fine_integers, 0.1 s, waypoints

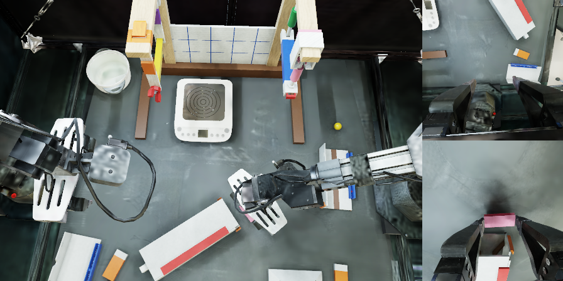R -53 -65 26, 1 -3 -100, -77 -64 1, 47. L -58 239 279, -1 -16 -99, -100 1 1, 59. Camera -183 23 836, 36 2 -93, 5 -100 0
-5312,-6464,2582,28258,-13232,306,4668,-5832,23928,27886,21282,-21437,1616,5907

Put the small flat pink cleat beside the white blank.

-4598,-4628,3182,27938,-14298,116,3376,-5876,23943,27878,21401,-21281,1470,6028
